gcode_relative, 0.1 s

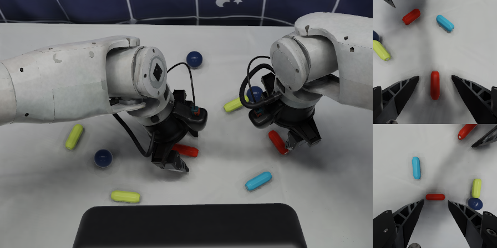R 413 -177 61, 0 0 -100, 87 49 0, 52. L 393 -1 16, -10 -38 -92, -97 25 0, 71. Camera -1 4 867, 47 0 -88, 1 -100 1

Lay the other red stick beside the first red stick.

T1 G91 G1 X0.0 Y0.0 Z0.0 A0.0 B0.0 C0.0 S51.7
T2 G91 G1 X-0.5 Y0.2 Z12.1 A0.0 B0.0 C0.0 S72.5
